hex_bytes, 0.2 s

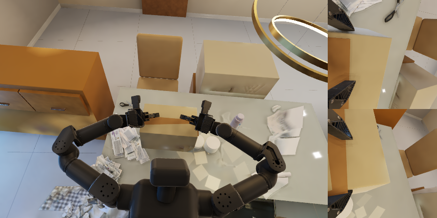R 187 1064 638, -27 77 58, 92 39 -10, 108. L -56 1062 657, 35 77 54, 92 -39 -5, 108. Camera 1385, 2 83 56, 100 -3 0

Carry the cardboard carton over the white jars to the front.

67C81070D7FB7AD80C0006817EF71180F7A87F0000
